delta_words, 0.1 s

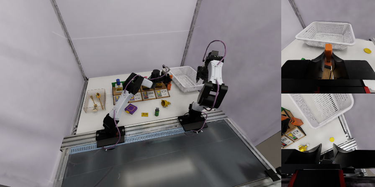R 462 528 714, 16 82 54, 96 0 -28, 44. L 280 625 883, 90 0 43, 43 0 -90, 20. Camera 756, 0 68 74, 100 0 0

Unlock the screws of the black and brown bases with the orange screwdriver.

R right 0 tipaway 0 open 1 L left 1 down 8 tipleft 1 close 20
